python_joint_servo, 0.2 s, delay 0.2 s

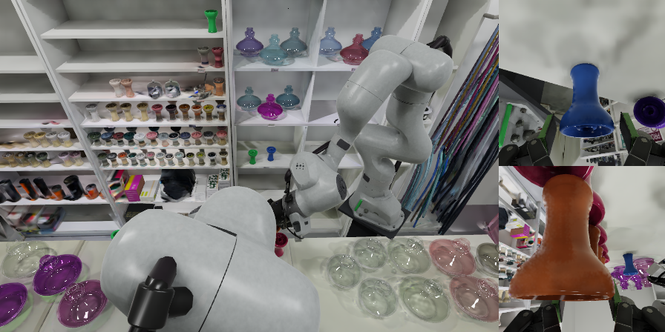R joints 108 4 -34 -141 -97 153 -50, 204 45 373, 62 41 -68, -55 83 0, 54. L joints 2 -22 -66 -165 -49 117 -6, 49 245 282, -52 11 -85, -21 -98 1, 80. Camera -206 473 1136, 53 -55 -65, -72 -69 0
right.servo_j([1.886, 0.069, -0.595, -2.463, -1.701, 2.664, -0.871])
right.gripper.move(0.054)
left.servo_j([0.032, -0.379, -1.145, -2.882, -0.863, 2.040, -0.105])
left.gripper.move(0.080)

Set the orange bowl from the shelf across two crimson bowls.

right.gripper.move(0.014)
left.servo_j([0.027, -0.391, -1.140, -2.880, -0.855, 2.034, -0.110])
